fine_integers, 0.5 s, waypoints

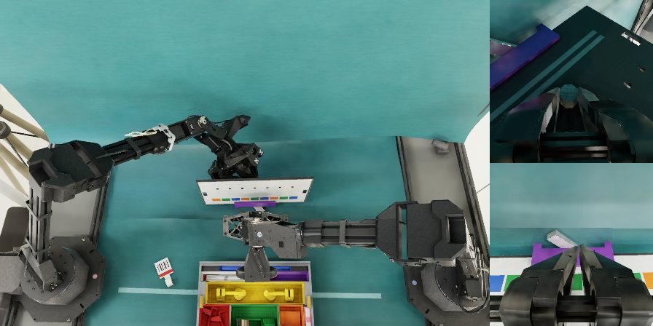R 146 0 52, 41 3 -91, -4 100 2, 0. L 222 -1 107, -46 -64 -62, 0 -70 72, 17. Camera -147 -4 1031, 42 3 -91, 2 -100 -2
14582,29,5241,-443,27230,322,0,22178,-139,10718,22881,-2294,-5547,1716

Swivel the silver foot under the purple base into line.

15074,-77,4673,-487,27269,263,0,22466,257,10353,23044,-2209,-5535,0
